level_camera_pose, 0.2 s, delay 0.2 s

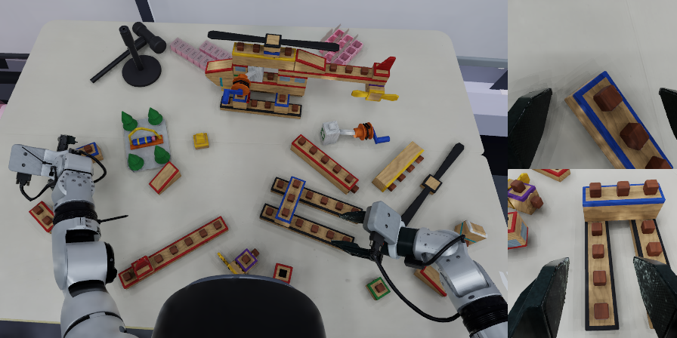R 161 628 165, -79 52 32, 39 3 92, 48. L -413 665 324, -60 65 46, 23 -41 88, 81. Camera 700, 0 91 42, 100 0 0
R540657291421552532539503592048 L397666331440565546523459588081

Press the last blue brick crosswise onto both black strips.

R540657291421552532539503592049 L397667331440565546524460588078
